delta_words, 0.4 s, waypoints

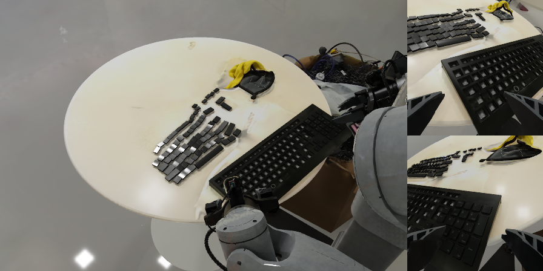R 383 662 714, -76 62 18, 42 27 87, 79. L 79 661 439, 5 62 78, 96 -25 14, 79. Camera 712, 0 72 69, 100 0 0

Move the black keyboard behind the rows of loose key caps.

R down 1 near 1 tipaway 1 close 2 L right 2 down 1 near 1 tipaway 0 close 2
